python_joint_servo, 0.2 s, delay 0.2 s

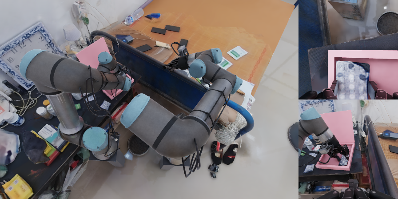R joints 55 -106 122 -89 -42 81, 438 -120 267, 26 72 -65, 86 -47 -18, 1. L joints 73 -75 131 -162 -97 -66, 504 173 25, 22 -19 -96, -72 63 -29, 59. Camera -196 -50 1042, 47 1 -88, 6 -100 2
right.servo_j([0.961, -1.848, 2.131, -1.555, -0.738, 1.417])
right.gripper.move(0.001)
left.servo_j([1.277, -1.311, 2.287, -2.820, -1.698, -1.157])
left.gripper.move(0.059)

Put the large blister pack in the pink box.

right.gripper.move(0.000)
left.gripper.move(0.075)
